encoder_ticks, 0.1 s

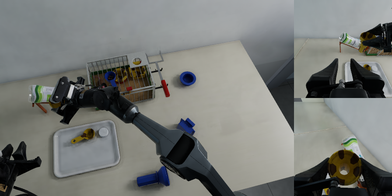R joints 40 139 -131 38 36 -48, 459 185 220, 39 78 -49, 91 -41 7, 72. L joints 0 55 -31 3 12 -3, 303 298 259, 89 0 -46, -1 -100 -1, 32. Camera 68 -40 864, 46 -10 -88, -21 -98 0
2503,3634,558,2481,2455,1497,72,2045,2670,1691,2078,2180,2010,32

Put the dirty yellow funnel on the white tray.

2529,3660,571,2527,2453,1451,56,2045,2670,1691,2078,2180,2010,32
